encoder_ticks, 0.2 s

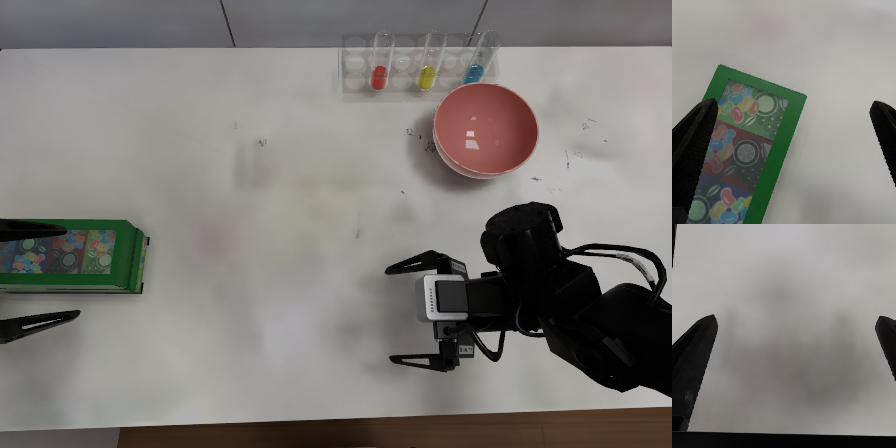R joints 31 104 -45 -4 41 -47, 241 -64 82, 0 79 -61, 100 0 0, 98. L joints 26 105 -73 63 -52 101, 289 322 139, 25 -74 -63, -95 -32 -1, 97. Camera 183 14 622, 30 -1 -95, -2 -100 0
2395,3228,1538,1998,2513,1513,98,2341,3247,1215,2762,1456,3198,97

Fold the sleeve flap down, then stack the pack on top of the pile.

2395,3228,1538,1998,2513,1513,98,2348,3217,1250,2738,1452,3179,98
